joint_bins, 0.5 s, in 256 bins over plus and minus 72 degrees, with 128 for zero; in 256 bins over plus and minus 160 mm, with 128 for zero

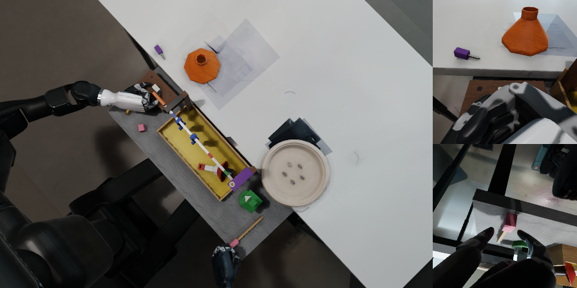R joints -35 -72 81 -8 -99 4 -25, 334 -284 -25, 62 4 -78, -28 94 -18, 32, tips -12 83 179, -16 135 188, -23 87 125, -40 84 125, -57 84 116. L joints -16 47 -27 10 129 -1 35, 449 294 16, 86 11 -50, 13 -99 1, 38, tips 21 92 170, 22 154 175, 26 104 118, 46 107 114, 62 108 107. Camera 437 -63 1102, 6 8 -100, 80 -61 0

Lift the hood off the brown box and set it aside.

128 128 128 128 128 128 128 108 128 128 128 128 128 128 128 128 128 128 128 128 128 128 128 127 128 127 130 128 128 129 81 128 128 128 128 126 128 128 128 128 128 128 128 128 128 128
